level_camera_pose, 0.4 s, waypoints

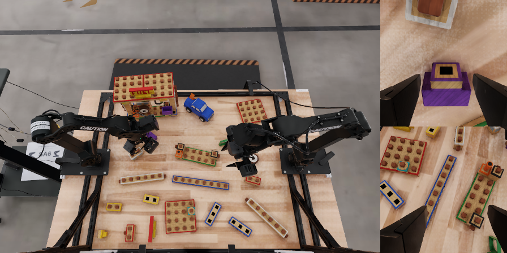R 123 799 244, -59 80 -10, -25 -6 97, 56. L -223 1009 399, 16 97 20, -77 0 64, 48. Camera 1050, -1 91 42, 100 1 0
R531700311441580490475494597056 L444752350516597520423500564048

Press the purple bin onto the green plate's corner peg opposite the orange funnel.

L445758351516597520423500564048
